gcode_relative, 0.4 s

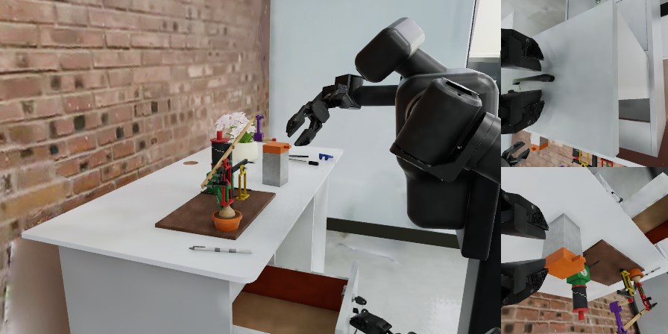R 399 -387 143, 40 69 -60, 50 38 78, 31. L 109 139 -179, 86 -49 -13, 12 -6 99, 29. Camera 55 958 423, 34 -90 -27, -94 -35 0

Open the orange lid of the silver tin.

T1 G91 G1 X-3.1 Y0.9 Z0.6 A0.3 B-0.4 C0.2 S31.7
T2 G91 G1 X0.4 Y-1.0 Z0.0 A0.0 B0.0 C0.0 S30.0
